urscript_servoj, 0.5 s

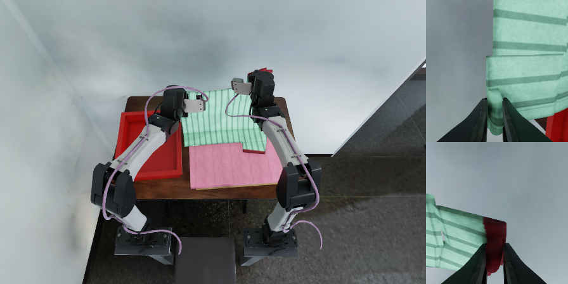R joints 12 96 87 0 15 -101, 532 -180 389, 98 -5 -17, 17 23 96, 13. L joints -22 91 78 -10 -15 80, 477 106 324, 92 -10 -37, -38 -2 -93, 13. Camera -169 -3 1009, 53 -1 -85, 1 -100 2
servoj([0.2143, 1.6817, 1.5200, -0.0086, 0.2591, -1.7620]) # right
rq_move(217) # right
servoj([-0.3789, 1.5912, 1.3611, -0.1670, -0.2576, 1.4047]) # left
rq_move(219) # left

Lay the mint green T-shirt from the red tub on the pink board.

servoj([0.2228, 1.9059, 1.6550, 0.0205, 0.3230, -1.7385]) # right
rq_move(255) # right
servoj([-0.2867, 1.8595, 1.6132, -0.2515, -0.0932, 1.3922]) # left
rq_move(255) # left
